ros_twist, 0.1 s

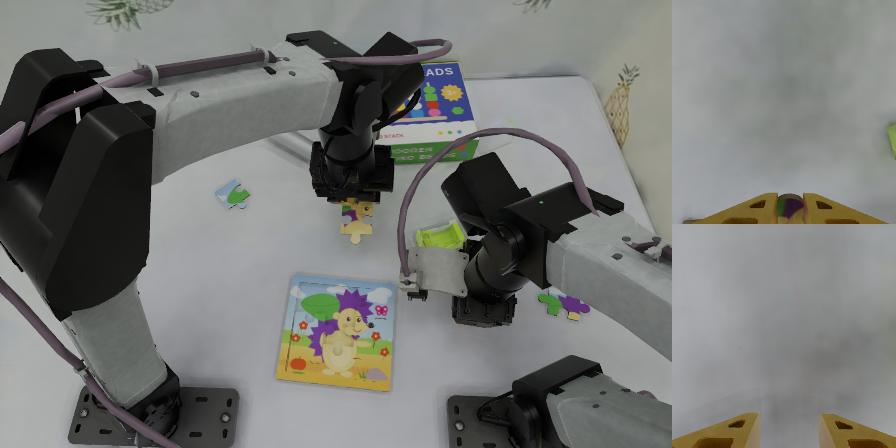R 152 -161 51, 11 4 -99, 99 -13 11, 23. L 278 -14 98, 12 -10 -99, -7 -99 9, 9. Camera -77 -8 635, 50 3 -87, 4 -100 -2

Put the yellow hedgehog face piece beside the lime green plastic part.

right_twist: {linear: {x: -0.024, y: 0.119, z: 0.003}, angular: {x: 0.04, y: 0.05, z: 0.11}}
right_gripper: {position: 0.024}
left_twist: {linear: {x: 0.130, y: -0.004, z: 0.012}, angular: {x: 0.03, y: -0.01, z: 0.00}}
left_gripper: {position: 0.003}
